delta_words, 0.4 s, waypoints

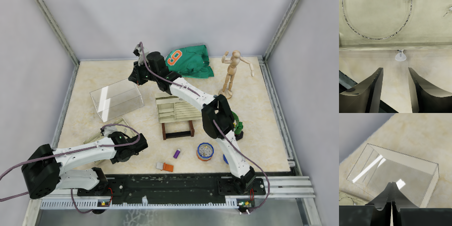R -206 745 621, -85 28 45, 53 39 75, 0. L -267 902 309, -45 76 46, 80 13 58, 35. Camera 952, -3 87 50, 100 3 0

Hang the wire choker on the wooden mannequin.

R left 7 down 25 near 45 tipnear 12 tipright 7 open 15 L left 53 up 59 away 39 tipnear 25 cw 2 tipright 5 open 1
